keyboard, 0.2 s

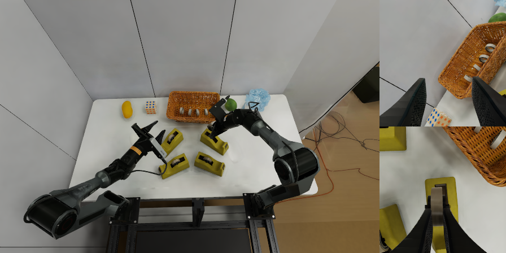R 101 800 479, -38 87 32, 65 0 76, 10. L -142 713 426, 51 12 85, 59 67 -45, 45. Camera 974, -1 86 52, 100 2 0

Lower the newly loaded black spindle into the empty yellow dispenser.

R> d5 f30 k1 q2 l1 x10 L> a40 r3 w10 k2 q7 j1
